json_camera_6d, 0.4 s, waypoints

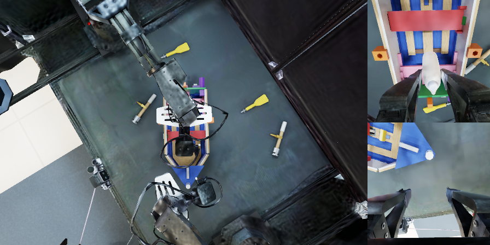R -33 215 681, 0 9 100, 34 94 -8, 56. L 3 -19 726, 0 9 100, -100 4 0, 24. Camera 863, 0 -9 -100
{"right": {"position": [-0.033, 0.215, 0.681], "rotation": [0.940, -0.340, 0.027, 0.341, 0.936, -0.084], "gripper": 0.056}, "left": {"position": [0.003, -0.019, 0.726], "rotation": [0.036, 0.996, -0.086, -0.999, 0.036, 0.000], "gripper": 0.024}}

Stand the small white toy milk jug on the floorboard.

{"right": {"position": [-0.033, 0.215, 0.681], "rotation": [0.940, -0.340, 0.027, 0.341, 0.936, -0.084], "gripper": 0.056}, "left": {"position": [0.007, -0.015, 0.753], "rotation": [0.032, 0.994, -0.109, -0.999, 0.031, -0.008], "gripper": 0.000}}
